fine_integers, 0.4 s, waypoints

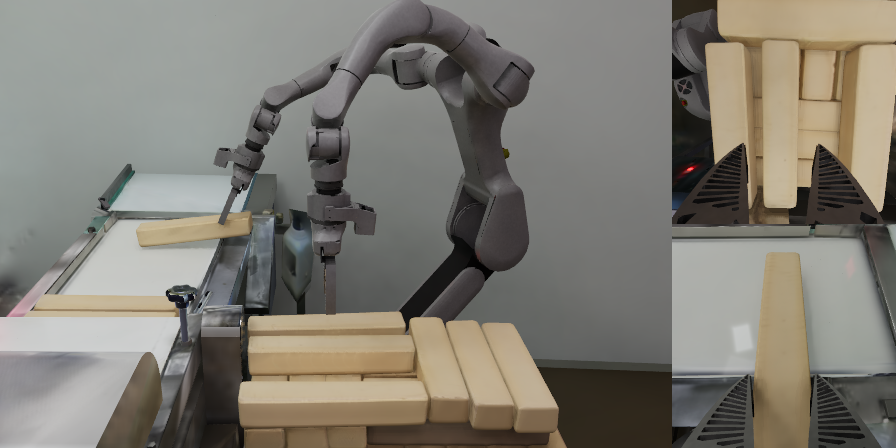R 537 -511 98, 38 -14 -91, -35 -94 0, 78. L 492 339 187, 0 0 -100, 30 96 0, 90. Camera 977 1682 876, -33 -88 -34, -94 35 0
53676,-51073,9757,29568,-5385,6249,7761,49216,33856,18689,4706,31038,56,8978

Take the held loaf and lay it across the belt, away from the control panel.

53651,-50906,9766,29575,-5374,6282,7303,49214,33874,18707,4698,31038,52,8933
